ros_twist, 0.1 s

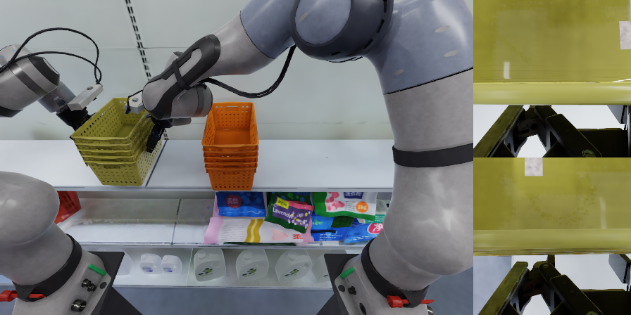R 413 268 124, -2 50 -87, 100 0 -3, 62. L 413 438 126, -2 -39 -92, -100 -2 3, 62. Camera -205 -51 628, 74 2 -67, 2 -100 -2

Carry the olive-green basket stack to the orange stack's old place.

right_twist: {linear: {x: 0.001, y: -0.005, z: -0.058}, angular: {x: -0.13, y: 0.01, z: 0.01}}
right_gripper: {position: 0.061}
left_twist: {linear: {x: 0.000, y: -0.003, z: -0.055}, angular: {x: 0.08, y: -0.03, z: 0.03}}
left_gripper: {position: 0.061}
